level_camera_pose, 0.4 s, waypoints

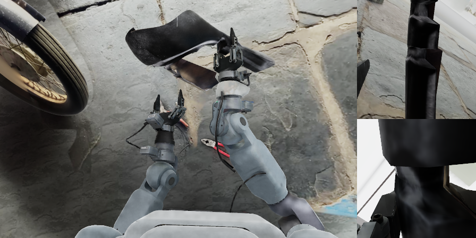R 71 808 444, -1 -5 100, -72 69 3, 40. L -124 952 308, 7 6 100, 83 -56 -3, 101. Camera 1310, -9 97 21, 100 10 0
R518702361499495600428569503040 L469738327507506600583444497101

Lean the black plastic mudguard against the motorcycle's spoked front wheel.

R518702361499495600428569503000 L469738327507506600582443497101
